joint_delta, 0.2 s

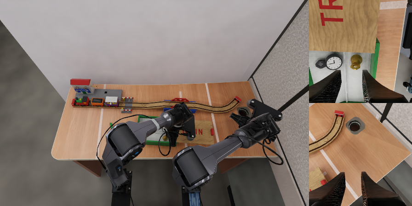R joints -64 68 -60 15 63 -30, 166 -373 218, 37 -27 -89, -59 -80 0, 22. L joints -53 99 -66 9 69 35, 195 -66 89, 5 14 -99, -100 5 -5, 29. Camera -130 13 921, 50 -1 -86, -2 -100 0

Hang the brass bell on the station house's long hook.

R500500500500500500501 L504515507502493502499
